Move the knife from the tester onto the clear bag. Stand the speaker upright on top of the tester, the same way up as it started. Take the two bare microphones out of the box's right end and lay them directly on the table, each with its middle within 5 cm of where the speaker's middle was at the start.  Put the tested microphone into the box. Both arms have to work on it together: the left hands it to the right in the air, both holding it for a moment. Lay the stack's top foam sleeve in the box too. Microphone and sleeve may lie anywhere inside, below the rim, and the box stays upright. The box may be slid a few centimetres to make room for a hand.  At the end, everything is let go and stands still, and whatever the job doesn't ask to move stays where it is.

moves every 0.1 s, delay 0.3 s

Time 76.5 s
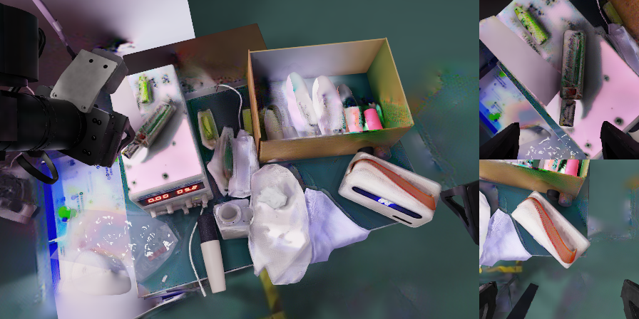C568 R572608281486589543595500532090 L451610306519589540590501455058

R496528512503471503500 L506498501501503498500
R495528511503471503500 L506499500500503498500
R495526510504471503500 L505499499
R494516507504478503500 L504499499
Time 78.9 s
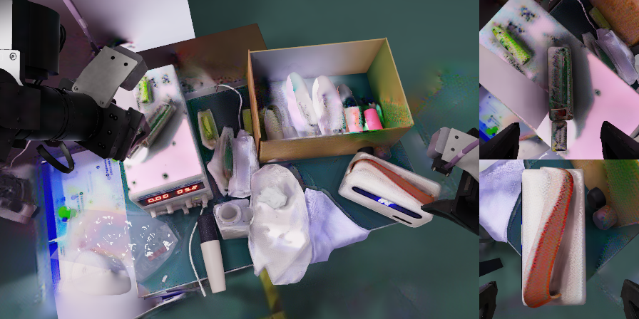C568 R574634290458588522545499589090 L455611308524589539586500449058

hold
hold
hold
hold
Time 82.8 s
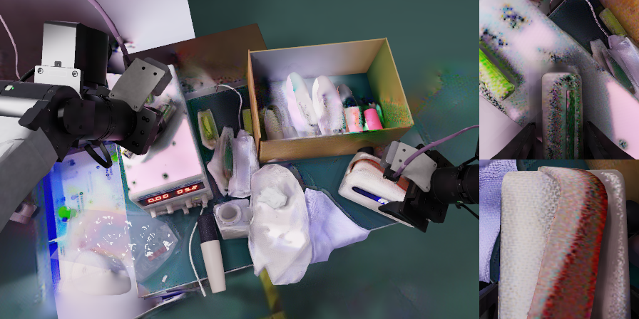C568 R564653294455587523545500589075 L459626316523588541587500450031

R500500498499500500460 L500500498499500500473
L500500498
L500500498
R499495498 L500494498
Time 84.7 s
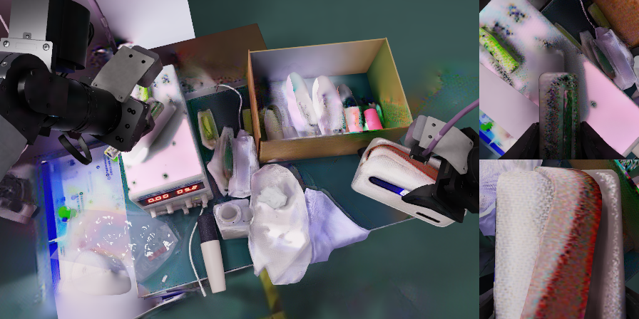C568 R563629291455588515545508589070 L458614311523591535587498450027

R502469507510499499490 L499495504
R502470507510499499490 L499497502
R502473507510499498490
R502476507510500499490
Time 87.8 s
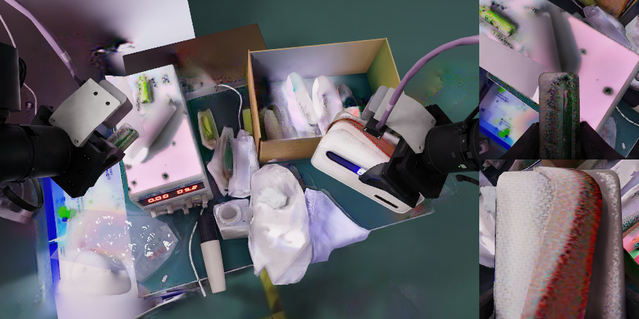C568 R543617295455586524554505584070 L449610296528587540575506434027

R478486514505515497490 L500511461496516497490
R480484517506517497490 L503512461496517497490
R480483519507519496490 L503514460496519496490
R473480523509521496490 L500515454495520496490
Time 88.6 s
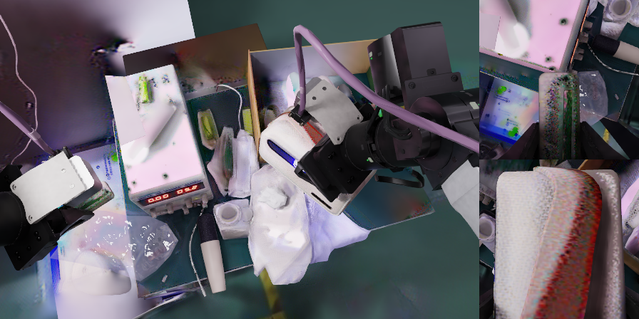C568 R521616296463589526570508571070 L442612276534588534555510417027

R466480532511523498490 L515533482496512494490
R467479531511522498490 L517535487497510494490
R467478529512522499490 L519538497498507495490
R467477528512522499490 L520540504499505495490
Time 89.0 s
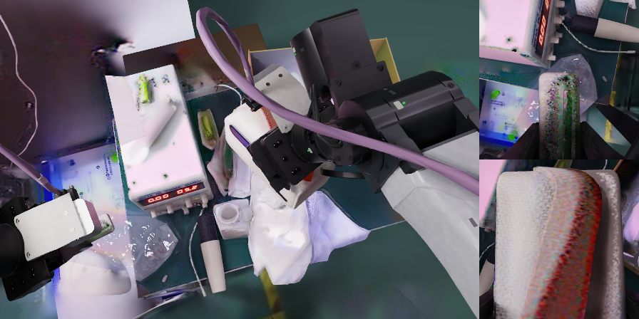C568 R507613299468590531578507562070 L441618267537589527543509410027

R467479526512521499490 L522543508500503495490
R467481523511520499490 L520544511499500495490
R468483521511519499490 L520545513499499496490
R469483519511519499490 L520545515499498496490
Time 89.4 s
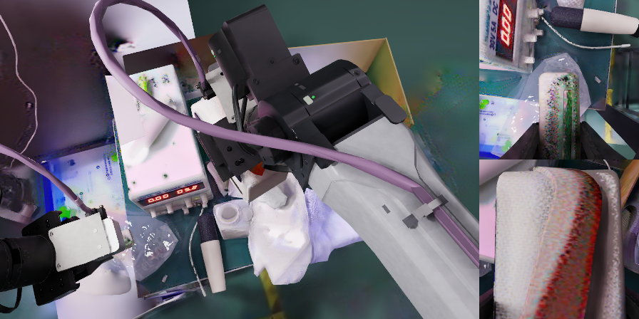C568 R493612301474590535585505552070 L445630265540589523536508407027

R482482520512517499490 L515534510499498496490
R479482519512517500490 L510531509499497497490
R476482519512517499490 L507531508498497498490
R471482520513517499490 L507535505497499497490
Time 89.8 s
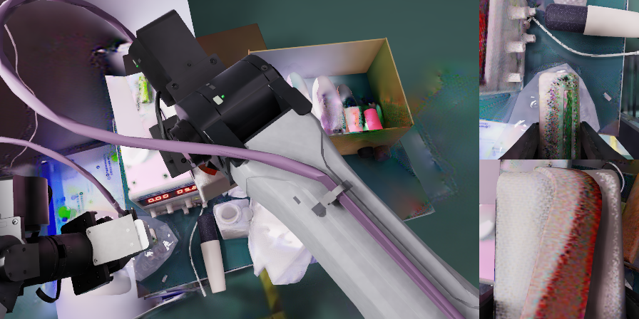C568 R480612302478590536590504544070 L451643268542588523535508406027

R469491515512513500490 L507533501496499498490
R475499509510511499490 L506528501497499498490
R490496511509510498490 L506519499497500498490
R499490517511510499490 L506515496496500498490
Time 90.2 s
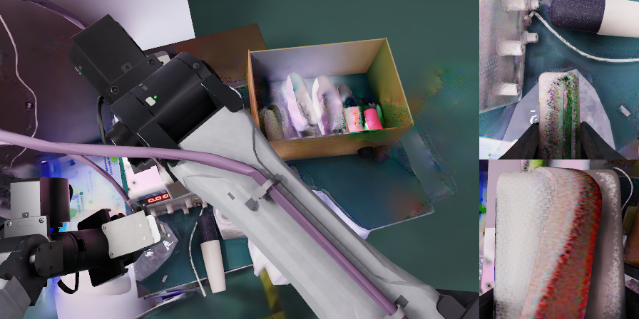C568 R469612303481590539593503537070 L452651271542588524536508407027

R503490518510509499490 L506511493496500498490
R504490517511508498490 L506511490495500498490
R504489517511507498490 L505511488494500498490
R505489518511507498490 L505511487493500498490
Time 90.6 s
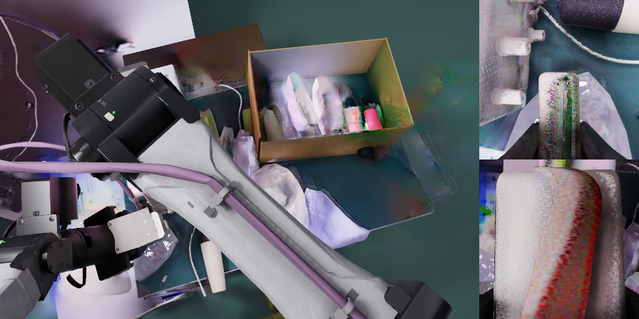C568 R464614301483591538594504534070 L452654274542587526537510408027

R505494517510506498490 L505512489494500498490
R504499517510505499490 L504511492496500498490
R503502514509504499490 L503508496
R503503511507503499490 L502505499
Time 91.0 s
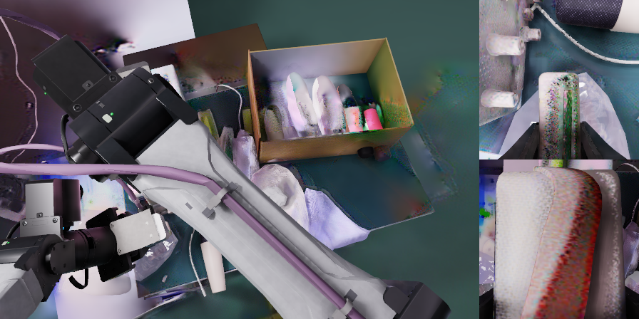C568 R464614302484590540595503532070 L453656272542587524537508407027

R506502508506503498490 L502502500500500499519
R507501505504503497490 L502501500500500499519
R508501504504502497520 L502501499500501499517
R509500503503502497520 L501501499
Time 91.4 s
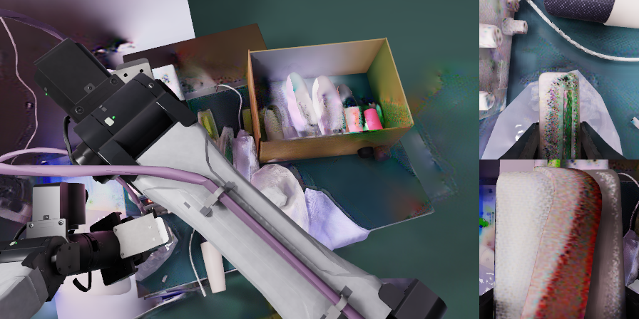C568 R463615304484588544595502530070 L453658271542588522537506407028

R509500503503502497518 L501501498
R510500501502502496500 L502501498
R511501500502502496500 L501500498
R510500500502502496500
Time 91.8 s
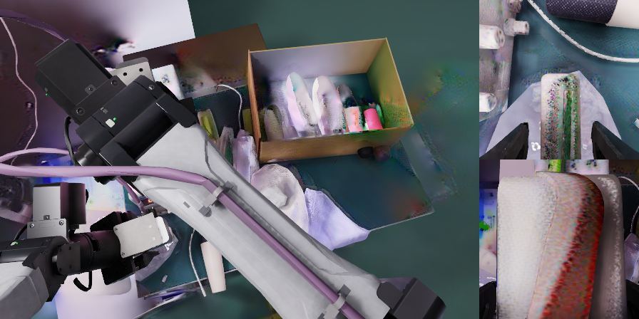C568 R463615305483587546595503530089 L453659271542588523537506407045

R507499499 L498493498
R503497500 L495487497
R503493496 L490475492
R503488492 L485462490
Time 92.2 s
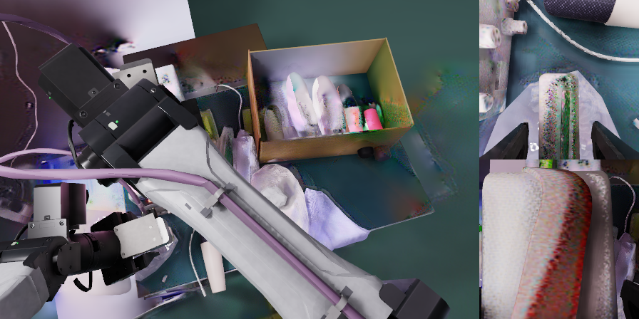C568 R464616306486587547596500528089 L453659271543588522537506407045

R503485489 L484457488
R503485489 L489466486
R503479488 L496481485497502499500
R503476487 L501491488496502499500
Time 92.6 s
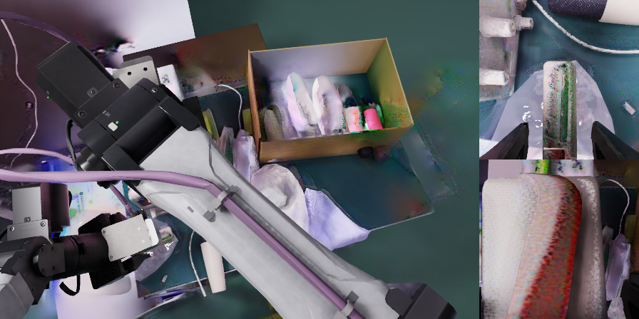C568 R465614305487586549596498528089 L449652270542587524538507408045

R503475487 L502493493
R503478487 L500492498
R503483489 L500492501
R503487490 L499492502
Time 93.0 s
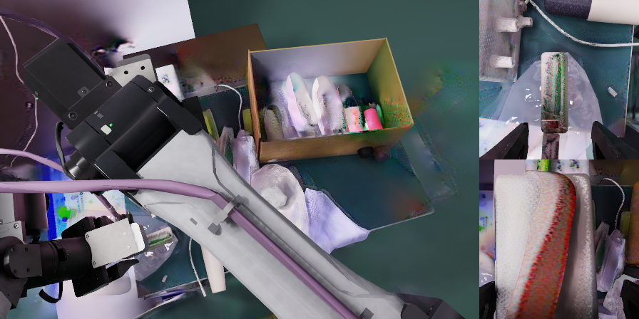C568 R466609302488586549596498528089 L448648267543588522537505407045

R502489491 L499493502
R501489492 L499496501
R501489492
R501489492
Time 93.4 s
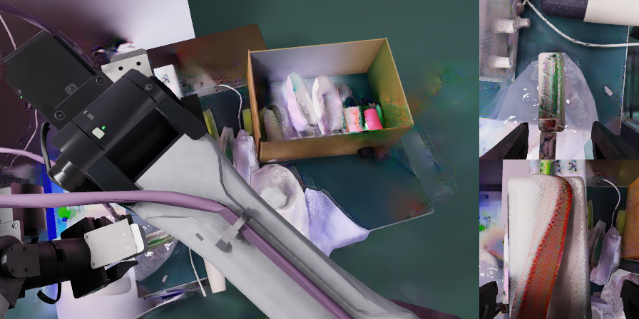C568 R467604300487586549596498528089 L448646266543588522536505407045

R501493494
R500494495
R499496497
R499497497
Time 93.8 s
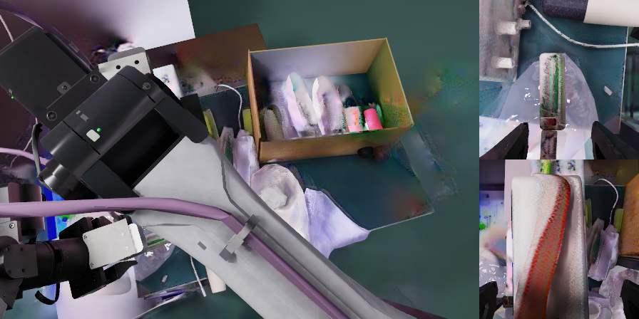C568 R468602298488586549596498528089 L448646266543588522536505407045

R498497498
R498497498
R498498498
R498501499
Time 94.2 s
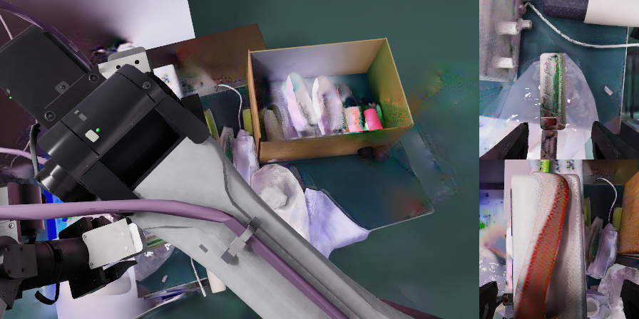C568 R468601298488587548596498528089 L448646266543587522536505407045

R499504499
R499503500
R499504500
R499504500
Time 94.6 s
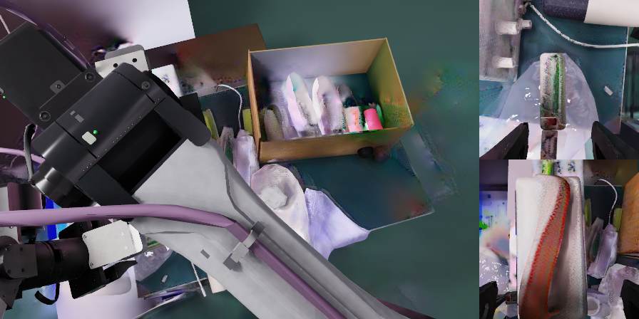C568 R468600297487586549596499528089 L448646266543587522537505407045

R499504500
R499504500
R513501497 L505493494500498500500
R527497494 L510487488500497500500
R540492491 L514481481500495499500
R532481496502499504500 L512487482497495499500
R533481501505499505500 L511495483494491499500
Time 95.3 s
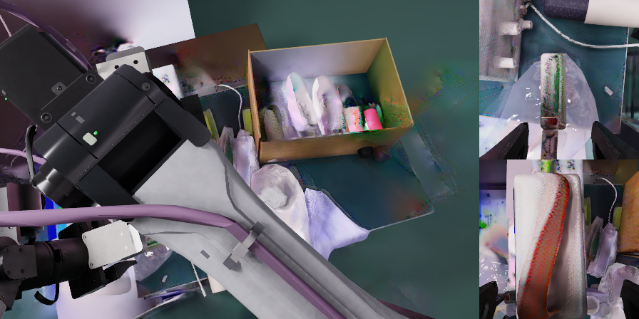C568 R469602296489587547596497528089 L448645266543587523537507407045

R534490502505499505500 L512500485493487499500
R539500501504499502500 L512501487494484500500
R540502505506500503491 L511504487494481500500
R538502509509499505491 L508509488492479501500
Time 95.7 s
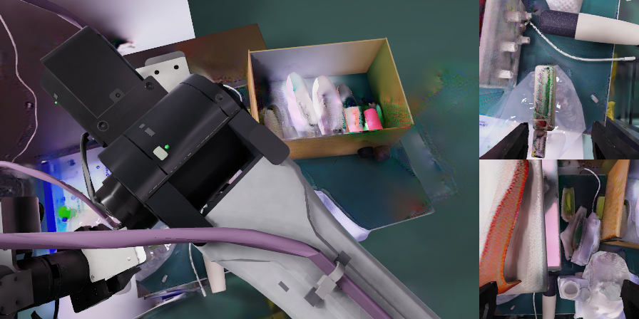C568 R481599293489587548597498526089 L452639263543586528541509409045

R537506510510499505494 L507511490492478501500
R524501510509499504500 L502510495494481502500
R522500512510499505493 L500509498496480502506
R524503513510499505493 L501508500497479502506
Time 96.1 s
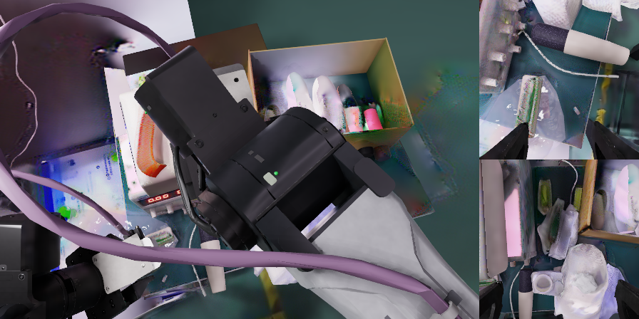C568 R496603292491586550597497523081 L458637259541586530551506414045

R535509511510500504500 L505508499498478502500
R527503511509499503500 L502507501498481502500
R524501511510498504493 L500507503499479503500
R525502512511498504493 L500507504499477503500
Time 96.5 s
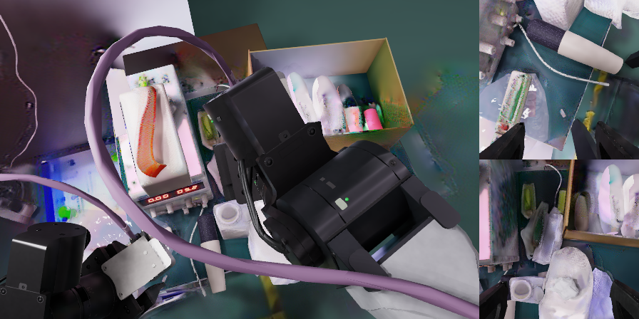C568 R506607294491583555598497520073 L461638256538587532561502421051

R534508511511499503500 L504506503500477503500
R526503510510499503500 L500506505501479502500
R524501512510498503493 L499505506502477502500
R525502513511498503493 L500505506502477502500
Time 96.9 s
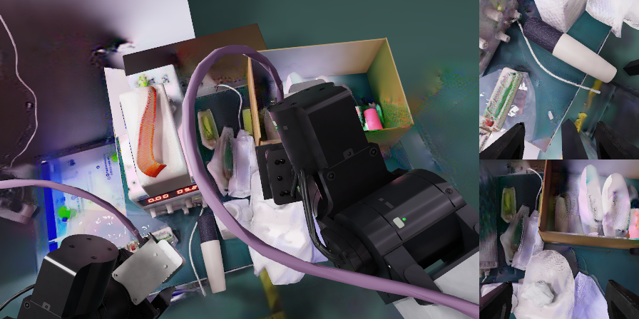C568 R517611295492580560599498517067 L464638254533588534571500429051

R534508512511499503500 L504505504502477502500
R526504509510498502500 L501504507502479502500
R523503510511497503494 L501503508503478502506
R524503512512497503494 L503500509504477501506
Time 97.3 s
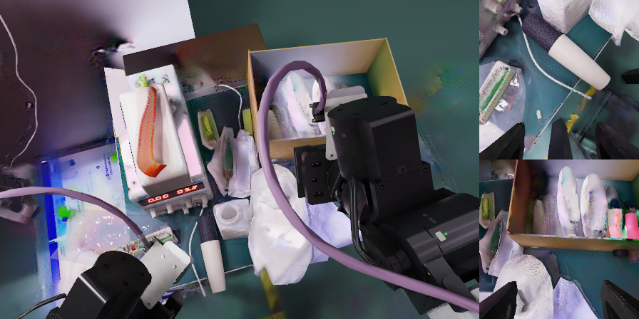C568 R528615297493576565599498513060 L467639253528589536580499439051

R531509512512498503500 L507498508505476501500
R522504510510497502500 L505495510506480500500
R518504512510496501495 L505494511506479499500
R520506514512496501495 L506495509506478500500
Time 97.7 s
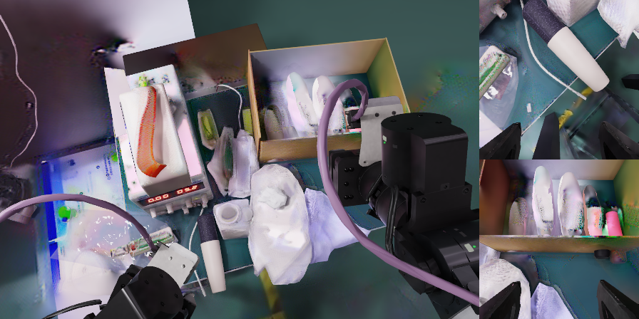C568 R539620298494572569600499509055 L469641251521591536587499452056

R526513513511497502500 L509495507506477500500
R529520513510498501500 L510496506506476500500
R524522515510496501500 L506497506505474501500
R520523516510495500500 L505496506506475501500
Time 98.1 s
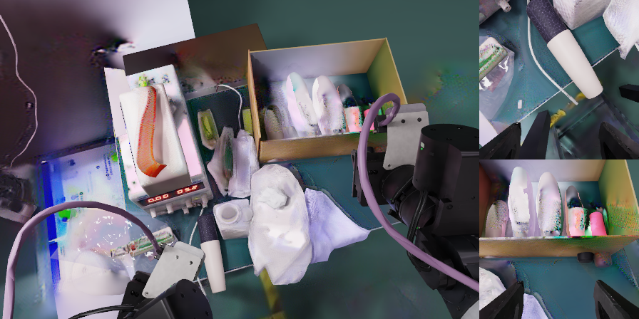C568 R548625300495569573600500507050 L473641250515591538594499465056

R516526516509495500500 L506496505506476501506
R513526517509495500500 L505497504506476501506
R511526517509495500500 L503498504506477502500
R508516514509495499500 L500497505506482502500
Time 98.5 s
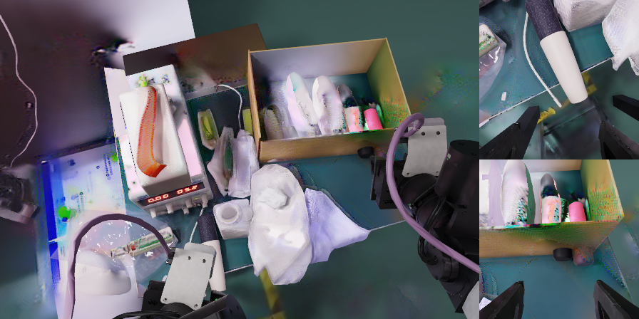C568 R558636301496567574600501504050 L478641249507592538599499483057

R507511513509495499500 L498497505506484502500
R505508512509495499500 L497497505506487503500
R505511510507496499500 L497498505506488504500
R504512506506497499500 L497498505506490504500
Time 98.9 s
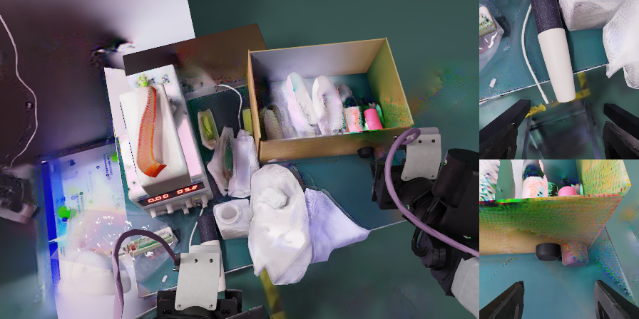C568 R562647304495566575600502505050 L482641248501593538600498501062

R503509506505497499500 L495498505506491504500
R503506505505497499500 L495498505506493504500
R503505505505497499500 L495498505506494505500
R503505503505497500500 L495498505506494505500
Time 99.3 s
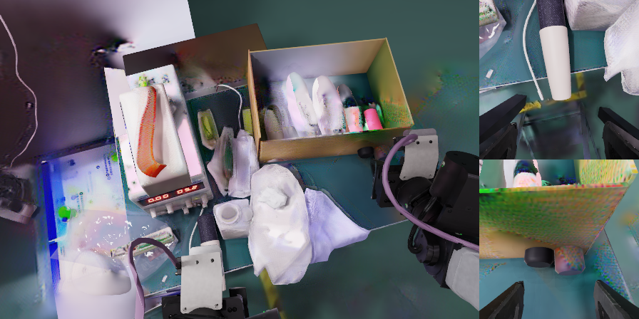C568 R564651306495564576600501506050 L484641248498593537599498511062

R503505502504497500500 L494498506506495505500
R502507501503497500500 L494498506506495505500
R501504501503497499500 L493498506506496505500
R500502500503497499500 L493498506506497505500
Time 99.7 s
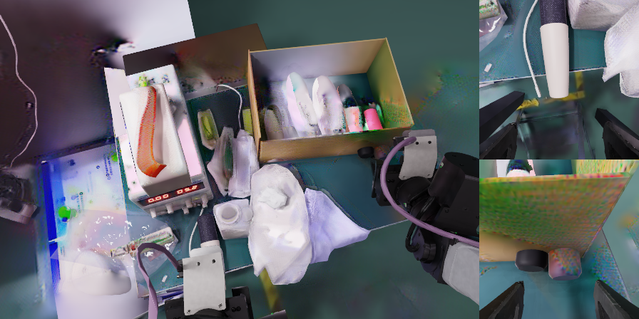C568 R565654308495563578600501506050 L485641247496593537599498516062

R500500500503497499500 L492498506506498505500
R500500499503497500500 L492498506506499505500
R499500499502497500500 L493498506506499504500
R499501498502497500500 L495499505505500503500
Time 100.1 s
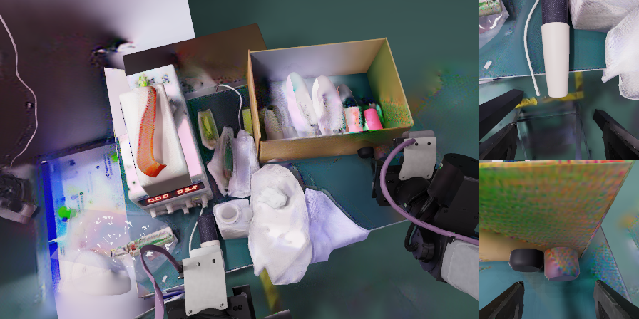C568 R566655308495562578600501506050 L485641247495593536598498519062

R499501498 L497500503503500502500
L497501501
L498501500
hold
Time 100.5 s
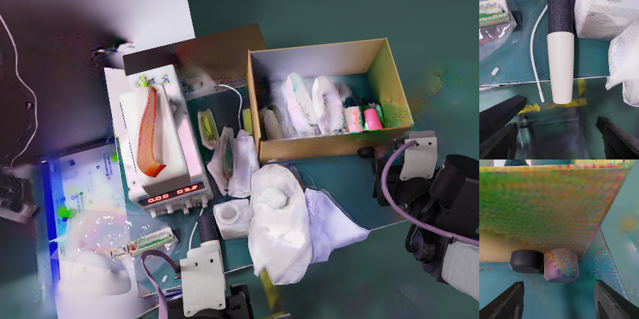C568 R566655308494561579600501507050 L484640248492591541598500520062

L499502499
L499502499
L499502499
hold
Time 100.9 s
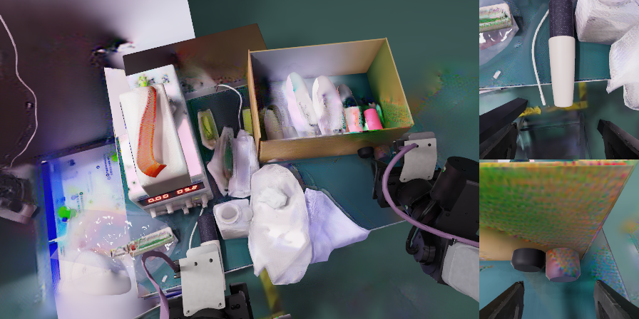C568 R566655308493560579600500509050 L483640249491590542598501520062

hold
hold
hold
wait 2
R501507505499500500494
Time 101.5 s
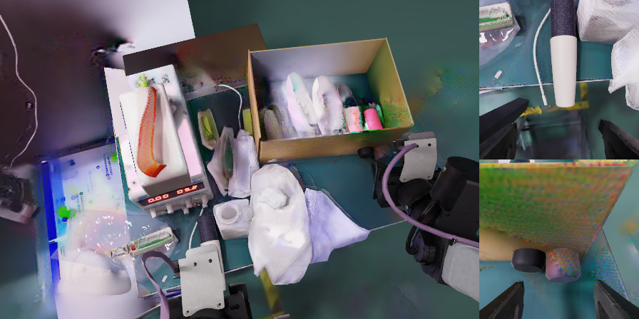C568 R566655308493560579600500509050 L483640249491590542598501520062

R502514509500500500494
R502516512
R502509516
R502497519505500499500
R502492520506500499500
R501492515505500499500
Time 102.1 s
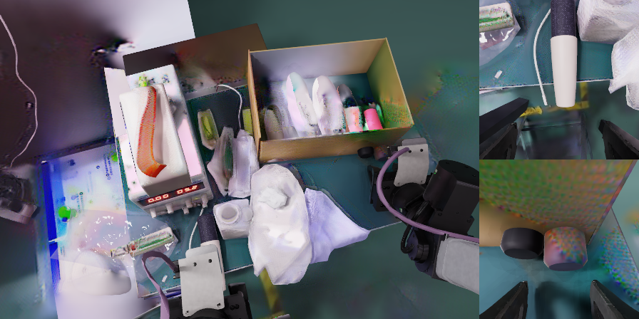C568 R565663307492565576600502509045 L483640249490590542598501520062

R501493512504500499500
R500493511504500499500
R500493511503500499500
R500493510503500499500
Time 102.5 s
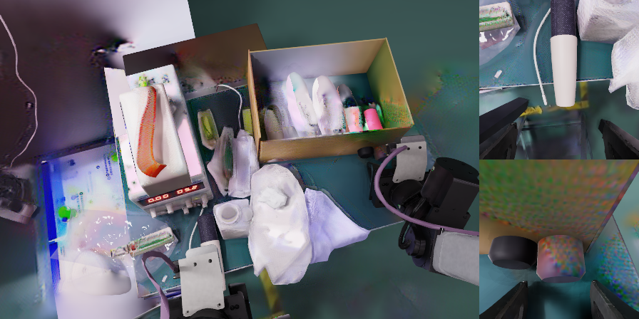C568 R566663310492563577600502509044 L483640249491591541598501520062

R501493510
R501494508
R501497505501500499492
R500499502501500500492
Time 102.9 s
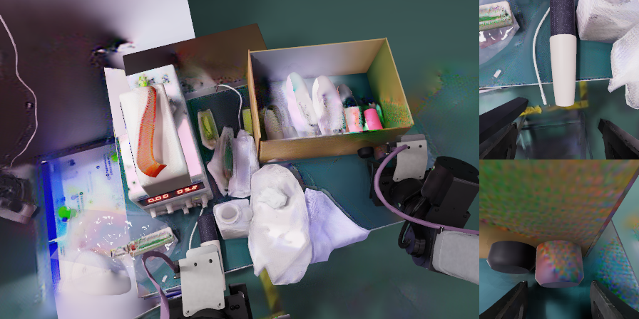C568 R566663311492562578600501509044 L483641249491591541598501520062

R500499501500500500495
hold
hold
hold
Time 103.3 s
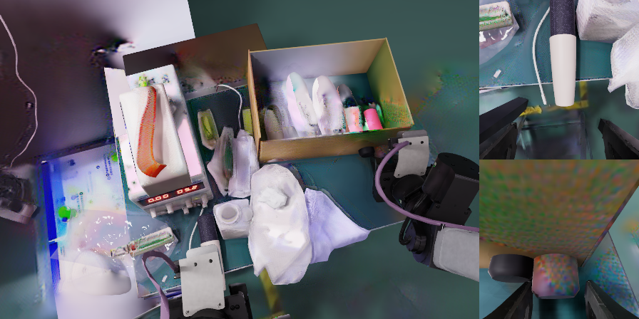C568 R567662312493561579600501509037 L483641249491591541598501520062

R499500500500500500464
R499500500500500500464
R500500500500500500470
R500500499500500500471
R500500499500500500471
